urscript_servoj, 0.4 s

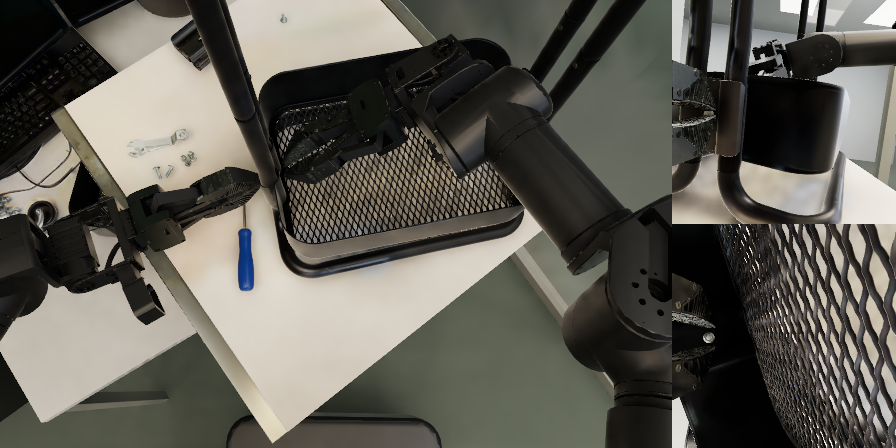R joints -83 -15 89 -45 116 -14 -78, 518 69 106, -34 84 -42, -93 -22 31, 19. L joints -30 58 -40 -88 -30 -45 6, 499 115 103, 44 -90 -4, -13 -2 -99, 5. Camera 226 -4 806, 29 1 -96, 2 -100 0
servoj([-1.4558, -0.2679, 1.5496, -0.7856, 2.0322, -0.2390, -1.3687]) # right
rq_move(204) # right
servoj([-0.5156, 1.0076, -0.6914, -1.5294, -0.5206, -0.7938, 0.0967]) # left
rq_move(242) # left

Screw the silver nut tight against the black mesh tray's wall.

servoj([-1.4199, -0.4459, 1.5360, -1.0706, 2.1064, -0.0501, -1.1626]) # right
rq_move(222) # right
rq_move(241) # left
